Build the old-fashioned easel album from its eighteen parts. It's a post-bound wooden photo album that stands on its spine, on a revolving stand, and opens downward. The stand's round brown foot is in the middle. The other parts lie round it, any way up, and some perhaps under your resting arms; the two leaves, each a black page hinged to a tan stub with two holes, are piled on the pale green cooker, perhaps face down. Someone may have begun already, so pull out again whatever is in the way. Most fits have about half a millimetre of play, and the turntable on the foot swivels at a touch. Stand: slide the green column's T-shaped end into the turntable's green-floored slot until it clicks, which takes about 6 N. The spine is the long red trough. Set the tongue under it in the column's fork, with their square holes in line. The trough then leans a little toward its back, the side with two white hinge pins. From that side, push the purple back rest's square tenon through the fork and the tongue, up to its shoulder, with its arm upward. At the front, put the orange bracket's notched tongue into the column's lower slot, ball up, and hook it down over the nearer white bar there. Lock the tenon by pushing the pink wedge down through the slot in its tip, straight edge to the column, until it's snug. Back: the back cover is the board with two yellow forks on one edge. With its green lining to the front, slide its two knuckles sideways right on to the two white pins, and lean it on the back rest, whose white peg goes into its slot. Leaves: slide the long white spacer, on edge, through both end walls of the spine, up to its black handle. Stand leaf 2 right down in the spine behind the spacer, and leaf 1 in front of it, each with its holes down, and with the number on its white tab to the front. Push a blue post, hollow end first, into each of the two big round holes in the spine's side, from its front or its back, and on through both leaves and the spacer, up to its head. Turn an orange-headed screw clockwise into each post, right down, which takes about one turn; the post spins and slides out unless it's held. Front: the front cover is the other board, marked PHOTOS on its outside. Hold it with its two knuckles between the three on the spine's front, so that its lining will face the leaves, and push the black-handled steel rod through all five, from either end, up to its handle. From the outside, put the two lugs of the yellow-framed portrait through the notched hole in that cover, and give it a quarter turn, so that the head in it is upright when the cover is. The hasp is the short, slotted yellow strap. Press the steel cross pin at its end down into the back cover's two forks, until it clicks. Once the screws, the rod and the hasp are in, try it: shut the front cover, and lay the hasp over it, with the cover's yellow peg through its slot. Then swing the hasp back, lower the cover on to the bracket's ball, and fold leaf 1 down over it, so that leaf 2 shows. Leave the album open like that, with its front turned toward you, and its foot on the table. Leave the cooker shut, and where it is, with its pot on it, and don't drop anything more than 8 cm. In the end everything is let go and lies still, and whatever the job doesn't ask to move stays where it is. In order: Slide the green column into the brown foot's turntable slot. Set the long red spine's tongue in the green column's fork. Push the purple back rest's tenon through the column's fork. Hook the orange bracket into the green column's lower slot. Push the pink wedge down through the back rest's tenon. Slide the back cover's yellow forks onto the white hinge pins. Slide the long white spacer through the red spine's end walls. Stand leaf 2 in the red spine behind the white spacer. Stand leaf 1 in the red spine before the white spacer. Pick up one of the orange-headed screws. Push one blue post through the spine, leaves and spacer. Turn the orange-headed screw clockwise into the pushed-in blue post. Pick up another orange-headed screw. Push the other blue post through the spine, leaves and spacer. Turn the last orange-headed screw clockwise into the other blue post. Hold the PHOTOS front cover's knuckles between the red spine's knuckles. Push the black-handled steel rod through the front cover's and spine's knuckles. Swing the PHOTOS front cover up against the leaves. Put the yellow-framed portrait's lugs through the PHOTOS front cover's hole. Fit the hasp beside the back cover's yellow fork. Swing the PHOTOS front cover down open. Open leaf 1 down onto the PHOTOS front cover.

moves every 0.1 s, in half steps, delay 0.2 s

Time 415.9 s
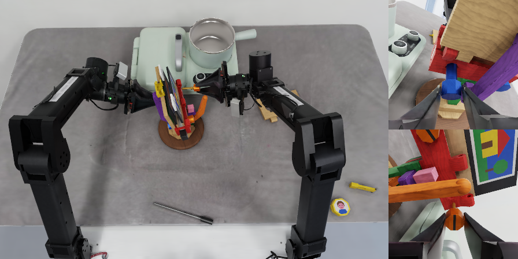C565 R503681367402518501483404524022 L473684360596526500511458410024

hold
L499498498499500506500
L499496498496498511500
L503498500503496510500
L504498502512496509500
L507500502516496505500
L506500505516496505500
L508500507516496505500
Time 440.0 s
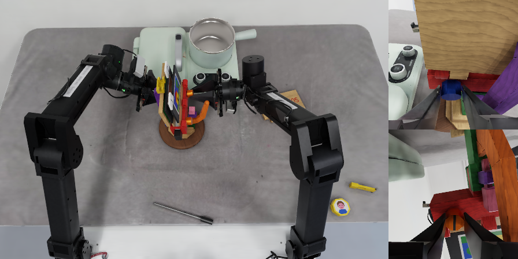C565 R497681365402518502493473404022 L483682363593535494499486401024

R505504514499506498490
R505504514500506497490
R505506514502506496490
R504506512502506496490
R505506514503506498490
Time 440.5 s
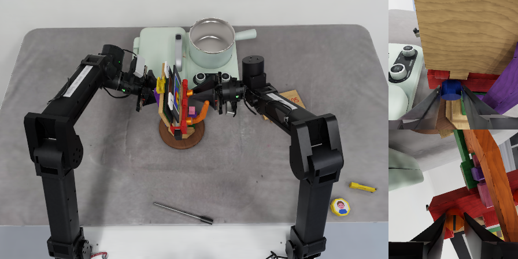C565 R497681365402518502493468405022 L483682363593535494499486401024

R505506514503506498490
R505504514503506498490
R505506514503506498490
R505506514503506498490
R504506512503506498490
R505506514503506498514
R505506514503506498511
R508504514500506497506
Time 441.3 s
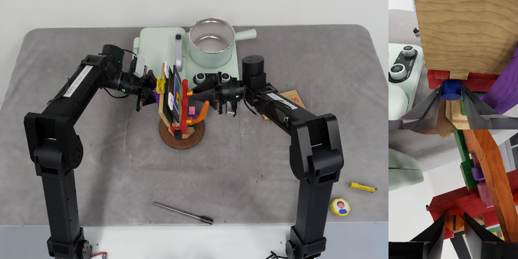C565 R497681365402518502493469405025 L483682363593535494499486401024

R513506513500506497500
R520506513543500497500
R526506510589492497500
R521502511616488497500
R514500512625486495500
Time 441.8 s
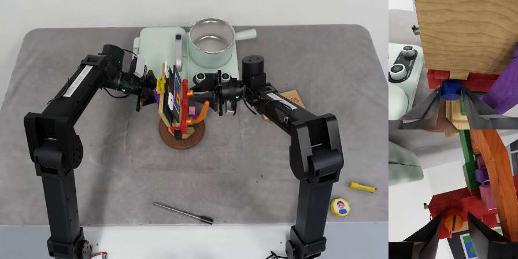C565 R498681364402517502497491400032 L483682363593535494499486401024

R511500511626484494500
R509502511626484494500
R509502511626484494500
R510500513628484495500
R509500511629484494500
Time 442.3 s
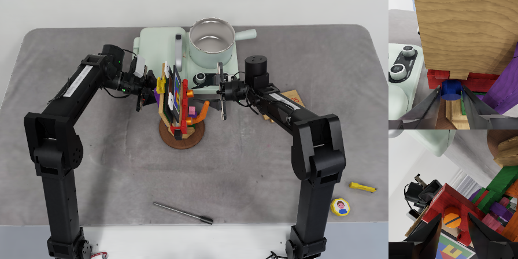C565 R499680363401517502511575435032 L483682363593535494499486401024

R509500511629484494500
R509500511629484494500
R507502512629484494500
R507502512629484494500
R509502511629484494500
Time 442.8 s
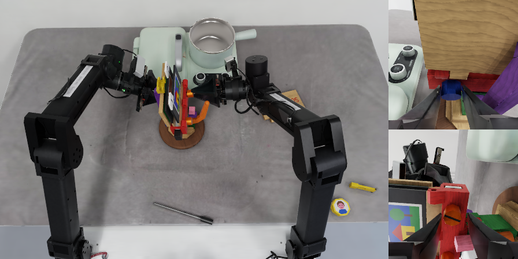C565 R499680362401517501516595527032 L483682363593535494499486401024

R501502512629486494500
R495502514629486494500
R497502515585492495500
R503502513540500497500
R507504512513504497500
